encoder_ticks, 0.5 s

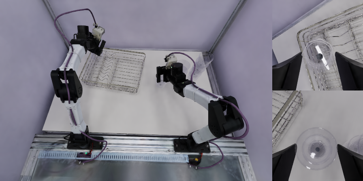R joints 21 87 50 10 3 3, 413 -151 140, 85 27 -46, 30 -95 -3, 89. L joints 0 121 113 -32 12 28, 572 291 191, 75 -20 -63, -44 -87 -24, 69. Camera -150 14 889, 50 1 -87, 3 -100 1
2284,3043,2619,2159,2082,2080,89,2054,3422,3333,1678,2183,2372,69

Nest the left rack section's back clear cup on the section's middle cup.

2273,2930,2694,1970,2029,2173,90,2056,3221,3143,1882,2378,1960,50
